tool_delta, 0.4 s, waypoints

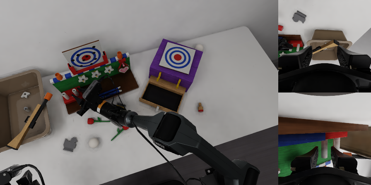R -265 704 293, -85 16 51, -51 0 -86, 30. L -342 558 -34, -30 79 54, -89 -2 -45, 52. Camera 767, 0 92 39, 100 0 0

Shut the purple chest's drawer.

R497493438501506501501 L499499501500500501475
